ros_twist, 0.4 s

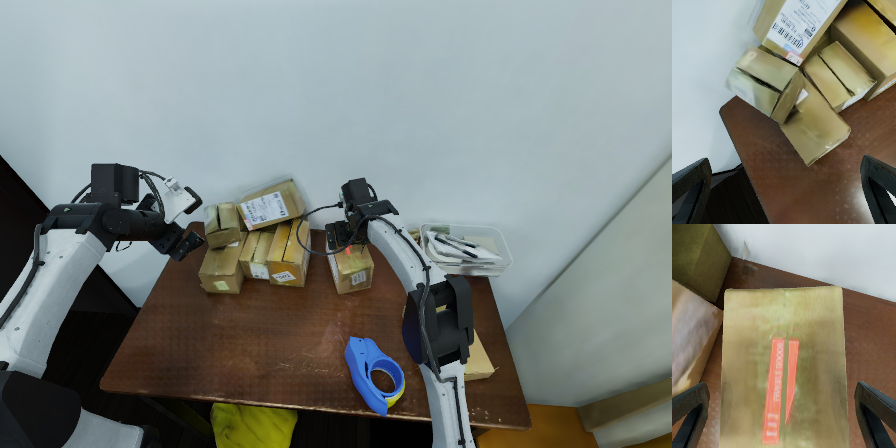R 524 -76 141, 49 19 -85, 30 -95 -4, 98. L 406 300 277, 66 -14 -74, -51 -80 -31, 98. Camera -51 -66 791, 69 3 -72, 6 -100 1

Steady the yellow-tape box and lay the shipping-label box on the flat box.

right_twist: {linear: {x: -0.061, y: 0.028, z: 0.141}, angular: {x: 0.34, y: -0.05, z: -0.10}}
right_gripper: {position: 0.085}
left_twist: {linear: {x: 0.122, y: -0.054, z: -0.030}, angular: {x: 0.26, y: -0.25, z: -0.69}}
left_gripper: {position: 0.098}
